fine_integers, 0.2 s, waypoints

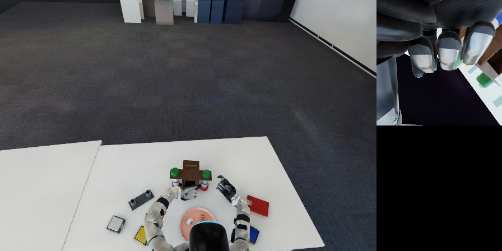R 352 -132 197, -12 57 82, -89 -43 17, 48, tips -16 -66 127, -16 -129 125, -1 -82 78, 13 -84 73, 29 -89 66. L 371 23 30, 32 -1 -95, -5 -100 -1, 17, tips 22 76 131, 19 105 130, 20 80 82, 32 83 75, 44 86 63. Camera -127 66 1125, 68 -3 -73, -1 -100 3
35182,-13245,19748,-4968,5465,19979,4830,-1649,-6628,12681,-1584,-12852,12500,-126,-8219,7772,1312,-8435,7330,2852,-8853,6637,37084,2285,3012,30981,-822,5029,1710,2173,7612,13121,1925,10544,13024,1952,8006,8245,3217,8262,7450,4427,8555,6307

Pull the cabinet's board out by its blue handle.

35259,-13149,19838,-4978,5544,19967,5237,-1630,-6677,12676,-1575,-12821,12501,-125,-8217,7779,1312,-8435,7330,2852,-8852,6636,35084,2314,3012,31038,-823,4947,0,2174,7615,13120,1927,10527,13017,1953,8005,8247,3215,8264,7445,4428,8554,6308
